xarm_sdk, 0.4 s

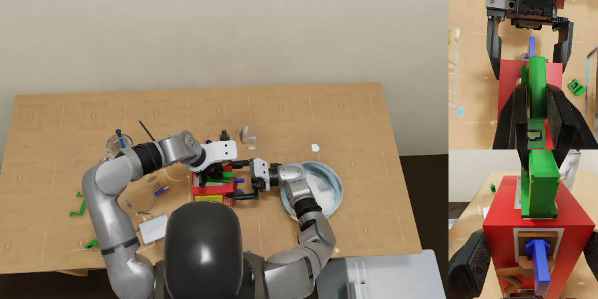R 259 -47 116, 0 99 -13, 100 0 -2, 72. L 261 -32 175, -8 -49 -87, -99 -4 12, 14. Camera -42 -15 1046, 39 -3 -92, -4 -100 1
right.set_servo_cartesian([259.3, -46.9, 116.3, -170.4, -82.7, 80.3])
right.set_gripper_position(745)
left.set_servo_cartesian([261.3, -32.2, 174.6, 172.3, -29.1, -83.9])
left.set_gripper_position(145)

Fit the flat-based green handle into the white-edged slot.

right.set_servo_cartesian([259.5, -46.9, 116.4, -170.4, -82.7, 80.3])
right.set_gripper_position(329)
left.set_servo_cartesian([259.5, -30.3, 170.8, 171.7, -37.5, -83.9])
left.set_gripper_position(0)
